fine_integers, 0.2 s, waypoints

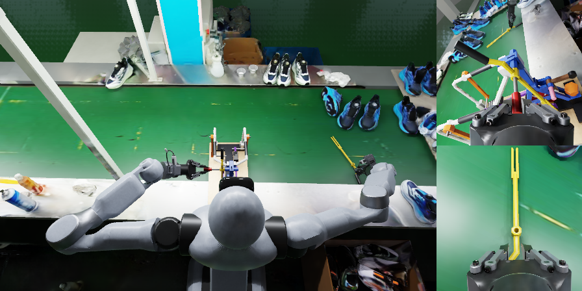R 513 -764 7, 53 -9 -84, 34 -89 31, 22. L 350 109 269, 32 -75 -57, -88 -1 -48, 16. Camera -192 33 1330, 54 2 -84, 3 -100 -1
51303,-76404,683,27534,6257,7569,2213,35038,10904,26868,16151,-20154,12947,1637

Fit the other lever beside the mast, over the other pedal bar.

51782,-76819,-160,27495,6218,7533,2155,35047,10926,26862,16143,-20146,12950,0
